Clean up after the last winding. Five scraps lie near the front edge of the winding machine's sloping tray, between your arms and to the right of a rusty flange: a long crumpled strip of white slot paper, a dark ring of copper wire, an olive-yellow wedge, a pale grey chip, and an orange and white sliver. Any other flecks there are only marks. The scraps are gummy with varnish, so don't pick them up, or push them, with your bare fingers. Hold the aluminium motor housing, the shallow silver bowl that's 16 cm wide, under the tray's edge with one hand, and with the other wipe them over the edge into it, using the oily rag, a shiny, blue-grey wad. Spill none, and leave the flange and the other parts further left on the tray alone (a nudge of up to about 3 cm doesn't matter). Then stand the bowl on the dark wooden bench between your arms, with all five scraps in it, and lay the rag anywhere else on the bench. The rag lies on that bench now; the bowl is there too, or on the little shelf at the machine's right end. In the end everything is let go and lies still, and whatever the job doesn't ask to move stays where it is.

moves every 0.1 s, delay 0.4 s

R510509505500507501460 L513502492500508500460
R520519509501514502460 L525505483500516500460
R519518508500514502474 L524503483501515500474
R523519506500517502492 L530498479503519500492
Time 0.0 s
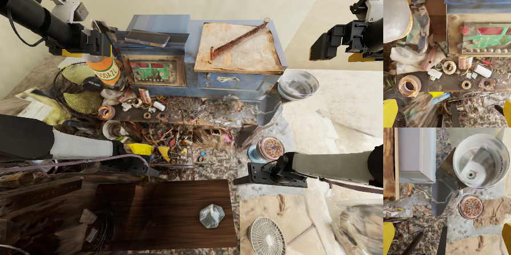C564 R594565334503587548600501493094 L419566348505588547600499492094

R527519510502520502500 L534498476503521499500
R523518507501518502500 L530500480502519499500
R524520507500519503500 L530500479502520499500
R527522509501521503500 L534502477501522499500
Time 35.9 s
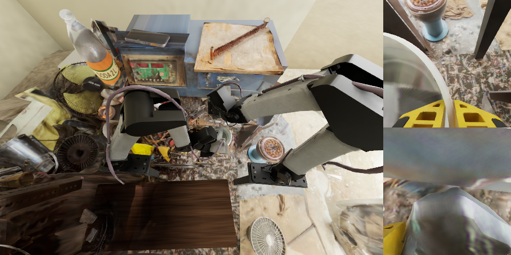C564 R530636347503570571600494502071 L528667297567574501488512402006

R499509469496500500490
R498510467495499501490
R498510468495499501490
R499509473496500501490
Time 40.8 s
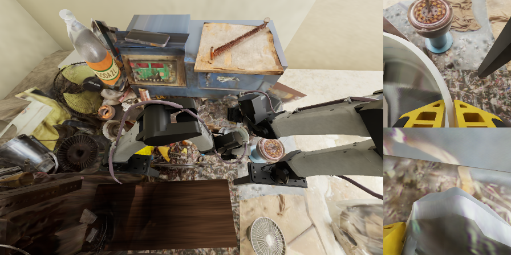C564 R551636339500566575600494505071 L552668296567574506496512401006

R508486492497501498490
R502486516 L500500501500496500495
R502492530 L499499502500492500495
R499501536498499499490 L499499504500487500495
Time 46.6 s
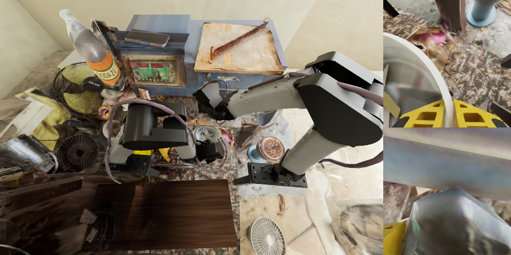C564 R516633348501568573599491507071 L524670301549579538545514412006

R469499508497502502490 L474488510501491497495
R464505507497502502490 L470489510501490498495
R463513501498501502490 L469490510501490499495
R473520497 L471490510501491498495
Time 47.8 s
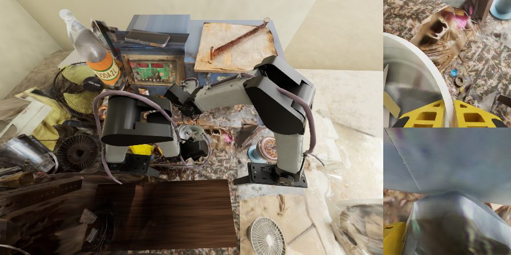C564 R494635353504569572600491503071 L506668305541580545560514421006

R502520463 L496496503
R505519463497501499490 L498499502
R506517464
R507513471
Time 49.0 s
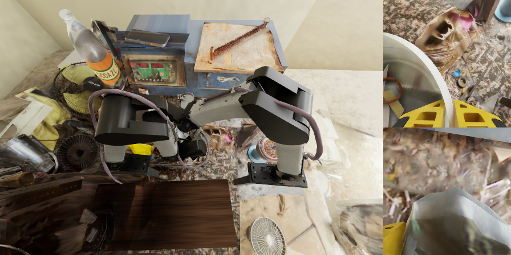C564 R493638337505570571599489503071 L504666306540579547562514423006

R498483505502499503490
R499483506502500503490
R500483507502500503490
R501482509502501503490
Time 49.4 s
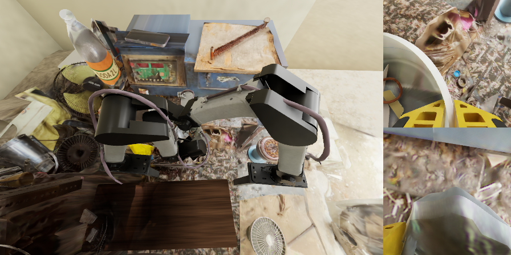C564 R493635337505570571599489503071 L504666306540578547562514423006

R501481510502501503490
R500481510502500503490
R501483507502500503490
R501485504
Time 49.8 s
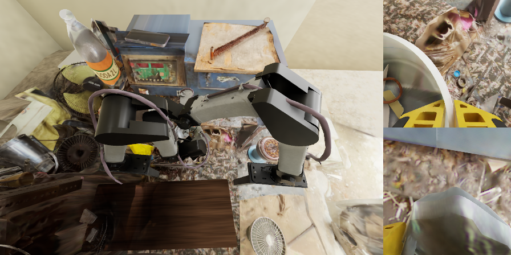C564 R492633338505570571599489504071 L504666306540578547562514423006

R500487503
R500488503
R500488503
R500488503
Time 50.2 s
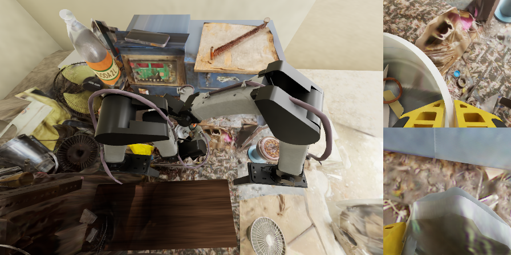C564 R492631340505569572599489504071 L504666306540578547562514423006

R500490502
R500495501
hold
hold
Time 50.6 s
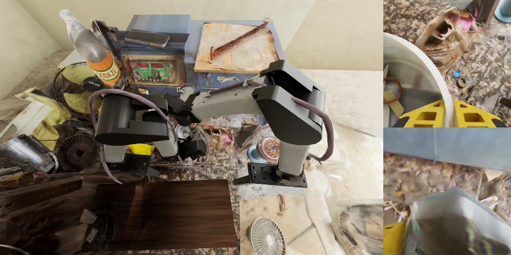C564 R492630341504569572599490504071 L504666306540578547562514423006

hold
hold
hold
hold
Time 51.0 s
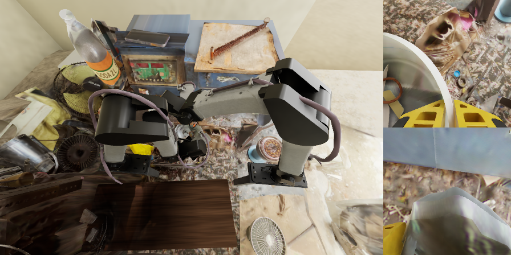C564 R492628341503568573600492503071 L504666306540578547562514423006

R501502499
hold
R501502499
R501502499
R504508508495500499490 L505500499499501500495
R507514517491500500490 L510500499
R516524519491500500490 L515500499499502501495
R520532514492499499490 L520500499
R515532503493498497490 L515501499498502501495
R515534495493497494490 L513503498498502502495
R510529496495497496490 L511506497497502504495
R510526496496498496490 L509506498498501503495
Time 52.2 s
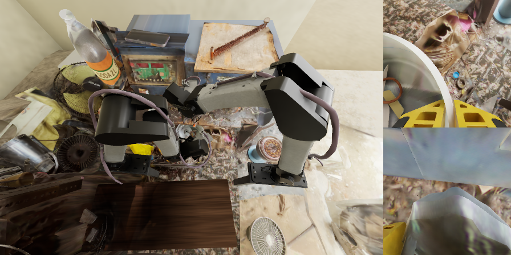C564 R496629347502572570600496501071 L506666306541578547562514423006

R510523494496499495490 L506505498
R506520491496499495490 L500508498
R505520488496499495490 L498509498499501503495
R504521482496499496490 L498509498499501503495
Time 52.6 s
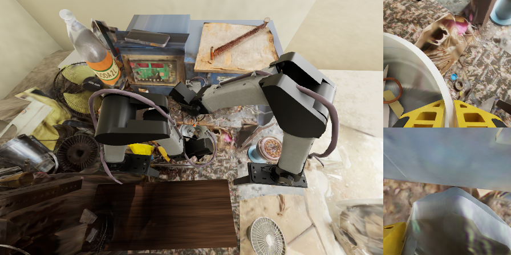C564 R499633349501573568600497502071 L511665306541579546561514422006

R504522477496499496490 L498509498498501503495
R503521473497499496490 L498509498498500503495
R499518470498499497490 L498508498
R498515470498499498490 L498505499
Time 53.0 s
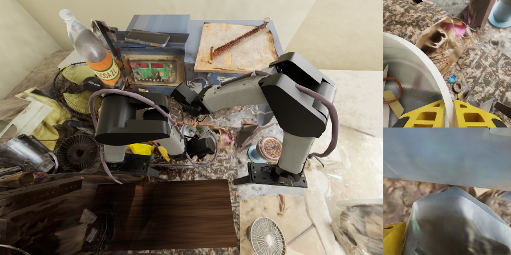C564 R500635349501574568600496502071 L512664306542579546561513422006

R499513471 L499502500
R501510476
R501508480
R502495486
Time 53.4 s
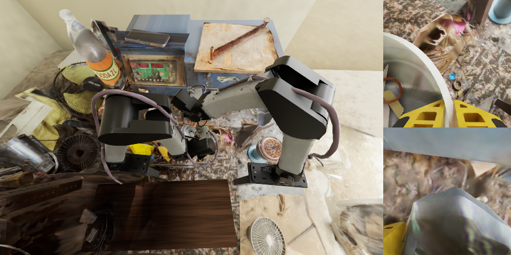C564 R500638343502575566600494503071 L512666306540580544560514421006

R503486489
R501478492
R497481495
R494483502
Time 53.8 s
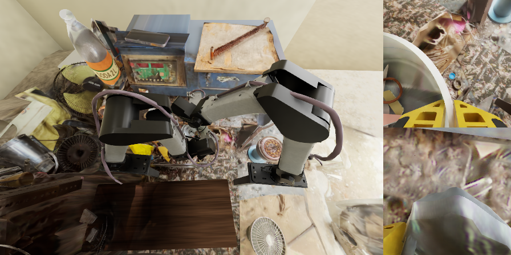C564 R500639339502575566600494503071 L512666306540580544560514421006

R493485506502500501490
R493485507
R494487505
R496488506
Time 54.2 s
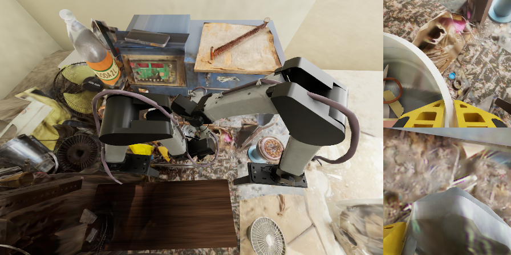C564 R502635337504576565600492503071 L512666306540580544560514421006

R498488508
R498486509
R498486509502500501490
R497486508
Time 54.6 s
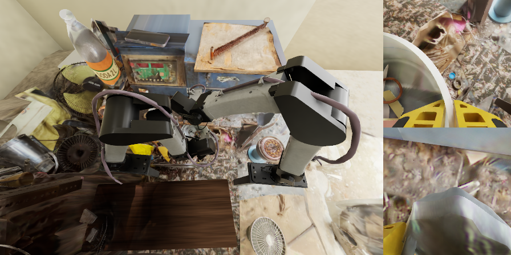C564 R501633338504576565600492503071 L512666306540580544560514421006

R497488506
R496490505
R496491503
R495492503
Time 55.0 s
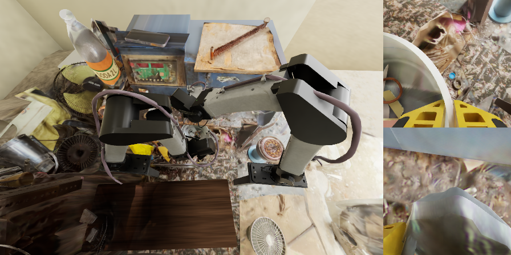C564 R501631340504575566600492503071 L512666306540580544560514421006

R496492503
R496492503
R497494502
R499496501
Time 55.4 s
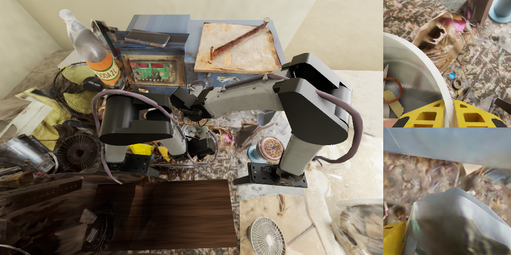C564 R501631341504575566600492503071 L512666306540580544560514421006

R500498500
hold
hold
hold
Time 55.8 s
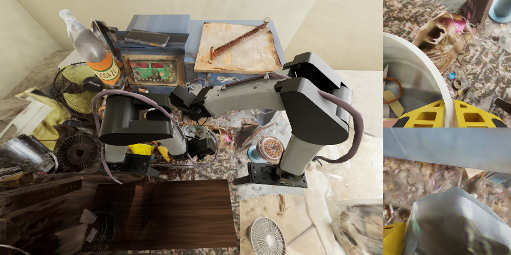C564 R500629341503575566600493503071 L512666306540580544560514421006

R500499498503498500490 L499505485500505500495
R500498496505497500490 L497509471500510500495
R501499495504497499490 L496509472500510500495
R508505485504496497490 L488508464500514502495
R510509477504494497490 L484505461500518502495
R509510476503494497490 L485503464501517502495
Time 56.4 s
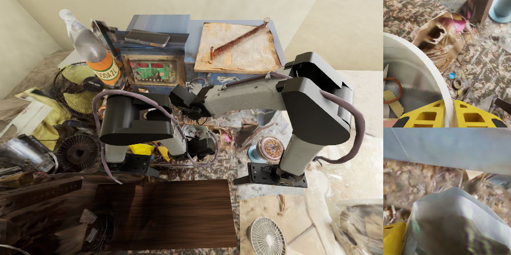C564 R500628342501574568600495504071 L512666305541580544559513421006

R509509469503493497490 L485494464501521502495
R512510464503492498490 L485484465501523501495
R515511455502491497490 L484473464500527500495
R516510453501491498490 L489464464500529498495
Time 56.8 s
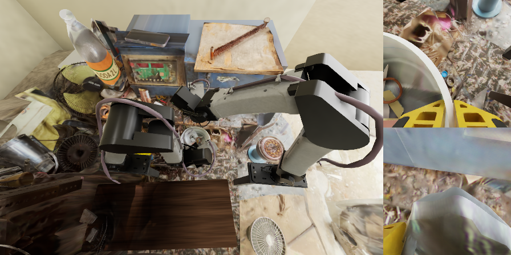C564 R501626340498570571600496507071 L510669295546580538549513414006

R512509467501494498490 L495472474500522498495
R511507467500494499490 L491474473500523499495
R512506463500494499490 L485474470500526500495
R513504455499492500490 L481469464500530499495
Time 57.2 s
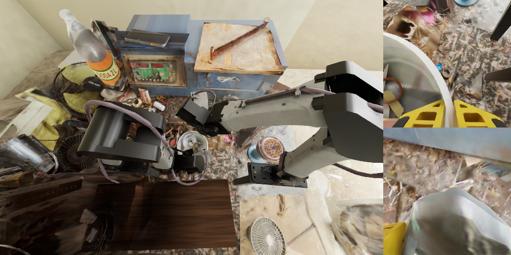C564 R504626329491568573599496515071 L504665286551582528530514406006

R513502455498491500490 L485466461499531497495
R512501457497492499490 L485469459499532498495
R510502457497491498490 L483472459499532498495
R507503458495491498490 L483476459499532498495
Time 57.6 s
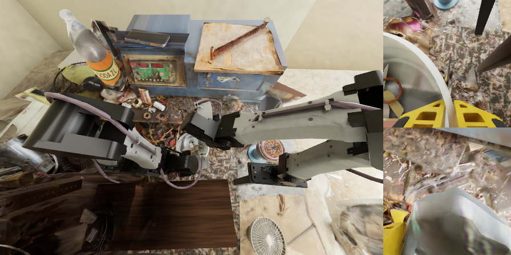C564 R506624318484567572597497524071 L501657279555582517510514402006

R506504458494491497490 L482479458499532498495
R503507458492492496490 L481484458499532498495
R498507457491491496490 L480487458498532498496
R492505457489491497490 L479492458498532499495
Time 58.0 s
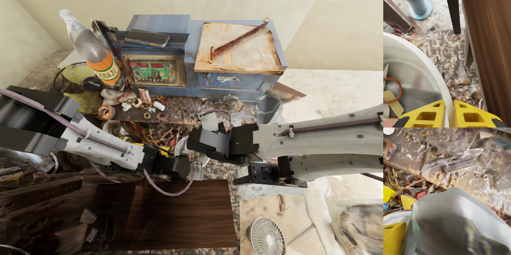C564 R507620305475568569594499535071 L496648269557582502483514402006

R489502457488492497490 L477495458498533499495
R490505456487492496490 L474497458498533499496
R492509455487492495490 L471498459497533499495
R496515454487491492490 L467498460497532499496
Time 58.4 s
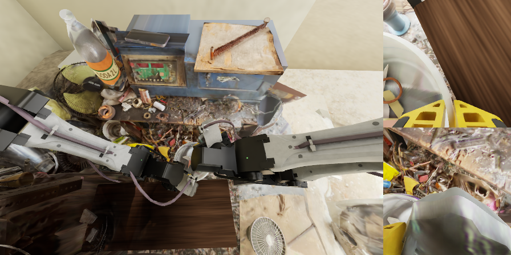C564 R510620292473574562589495545071 L491643259555582486457514411006

R499518454486491490490 L464499461497532499495
R501520454486492490490 L461498463497532499495
R503522454487492490490 L460498465497532499495
R505525455487491489490 L457497468496532499495
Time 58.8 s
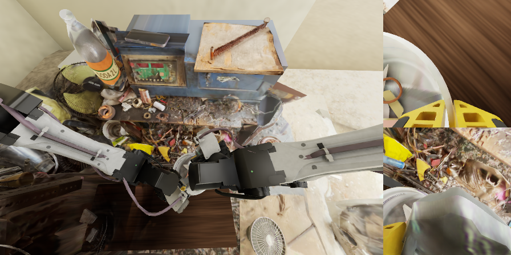C564 R507618280470581551584497554071 L485643248548583472434514426006

R507528456487491488490 L456497470496531499495
R507531456487491488490 L454496474496531499495
R508534456488490487490 L454494476496531499495
R508539457488490487490 L456493480496531500495
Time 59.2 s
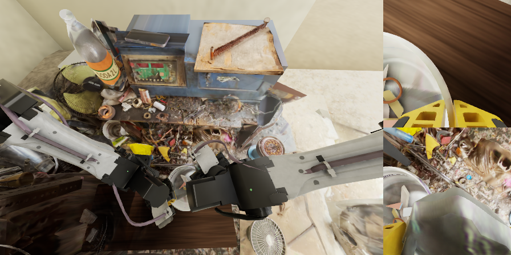C564 R507620268472588538578498562071 L475643239538584460416513448006

R506542457488490488490 L458493481495531500495
R505533468491492490490 L469494485495524500495
R509537472492491488490 L471495486494525500495
R508541472491490488490 L470496488495526500495
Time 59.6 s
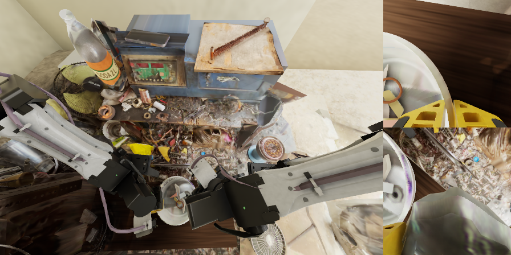C564 R508627256478594525572498570071 L463643233525584452405513473006

R508537476493490489490 L474496488494523500496
R512539480493490488490 L479498488493524500495
R511540484493490489490 L483501489494524500495
R513541487494490488490 L483503490494524501495
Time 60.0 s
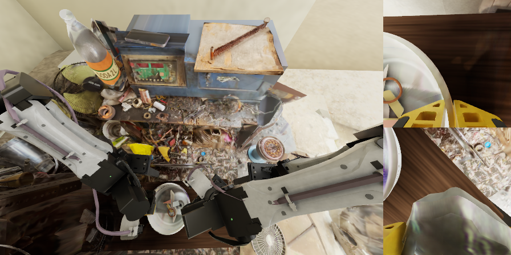C564 R507635248483597516566500575071 L455643231514585449401512493006

R517539492496492488490 L489503489493518500496
R517536494497494490490 L493502487491513499496
R517533496498497492490 L493503489492509500495
R520532499499498492490 L490505493494507502495
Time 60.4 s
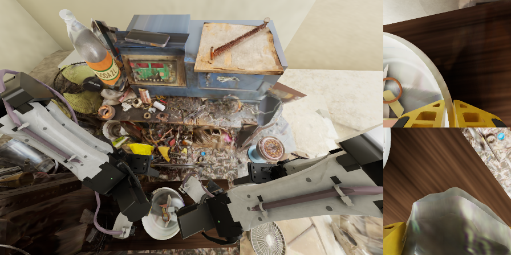C564 R506643243487599508560502580071 L450645230503586449401511512006

R521530500499498491490 L487507496495506504495
R521526500500498491490 L487504496494506504495
R520526500500499492490 L488503496494505503496
R520526501500499492490 L488504495494505503495
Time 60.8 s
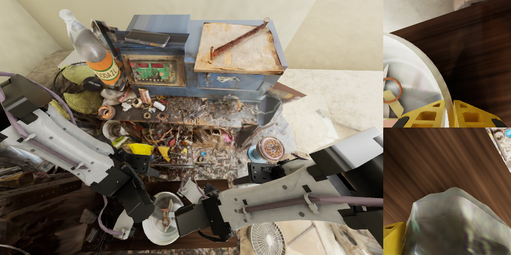C564 R505649241488599505556503583071 L451647228501584446403514520006

R521528501500499492490 L488505495494505503496
R522527501500499491490 L487505497495505504495
R521524501500499492490 L487502497495505504496
R521521501500499492490 L488500496495505504496
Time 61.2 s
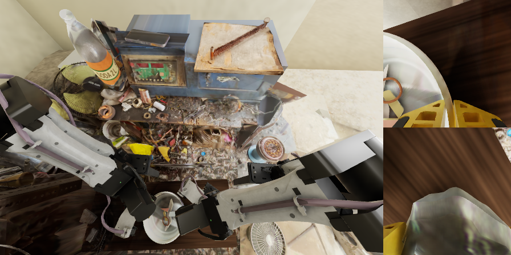C564 R505652241489599504556503583071 L450649228501584446403514520006

R521519501500499492490 L489498495494505503495
R521519501500499492490 L489497495494505503495
R521519501500499492490 L489497495494505503495
R518516500499499493490 L489497495494505503495
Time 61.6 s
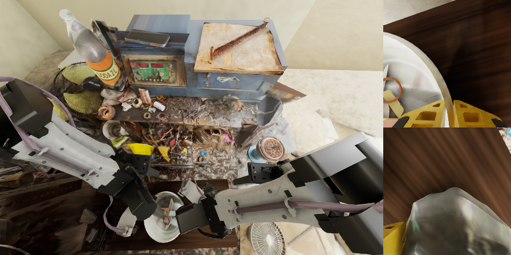C564 R505654241489599504556502583071 L450651229501585447403513520006

R510508499499499496490 L490497496495505503495
R503503498 L492497496496504502495
L495497497497502501496
L498498498
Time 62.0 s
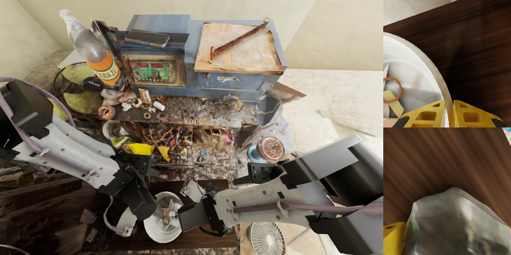C564 R509657241494600505556499583071 L450651228500584446403513521006

L500498498
L501498498
L501498499
hold
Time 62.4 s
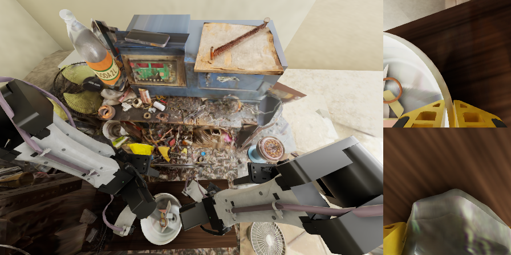C564 R510658241496600504555499583071 L447651228496582443404511524006

hold
hold
hold
hold
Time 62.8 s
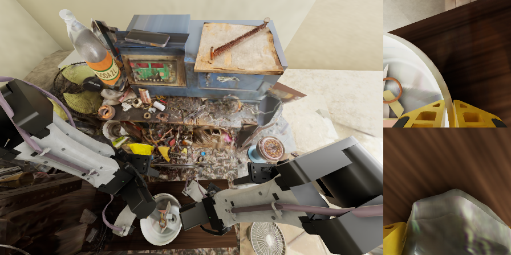C564 R510658241496600504555499583071 L447651227496582442404512524006

R500500501500500500524 L500501501501500500533
R500500501500500500524 L500501501501500500533
R500500500500500500515 L500501501501500500521
L500502501
L500502501
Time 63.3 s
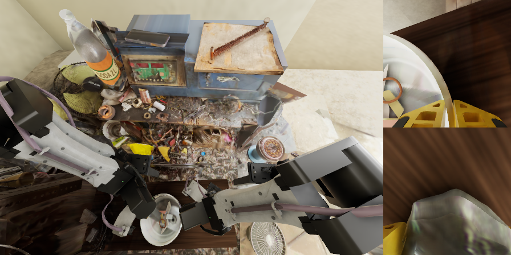C564 R510659241496600504555499583074 L447650227496581442404513524011

L500502501
R500487500 L500490501
R500475500 L500477501
R497454499 L504455497
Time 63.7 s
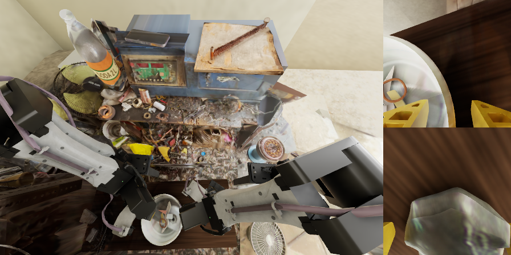C564 R510659241496600504555499584093 L448650227497581442404513524037

R488435496498501506500 L510439492496500496500
R481446493497501509500 L511454491496500495500
R480467493497500509500 L509474492496500496500
R488485496499501505500 L503493497
R493489498 L500497500
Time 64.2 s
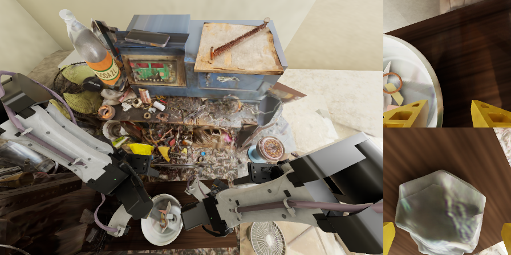C564 R515652243503600506555493583093 L445643229493583445403508524037

R493489498 L501497499
R492489498 L501497499
R491490498499501503500 L502496498
R493492498499501503500 L501497499
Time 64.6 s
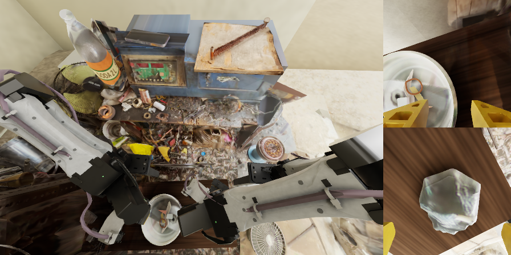C564 R512644242498600504555498584093 L447635227496582442404512524037

R496495499 L501498499
R498497500
hold
hold
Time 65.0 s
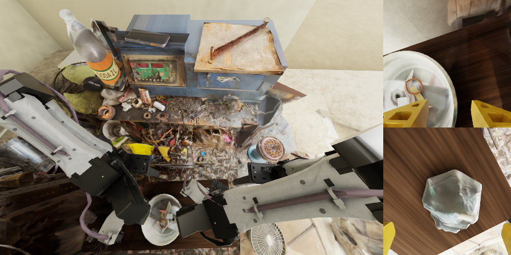C564 R510643241497600504555498583093 L447634227496582442404512524037

hold
hold
hold
hold
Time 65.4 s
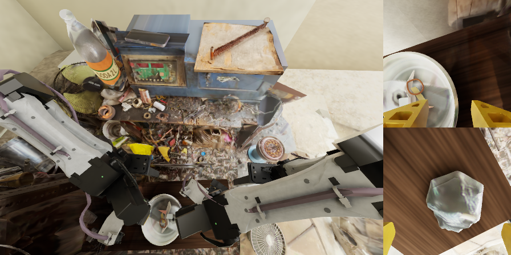C564 R510642241495600504556500583093 L448634227496582442404512524037

hold
hold
hold
hold
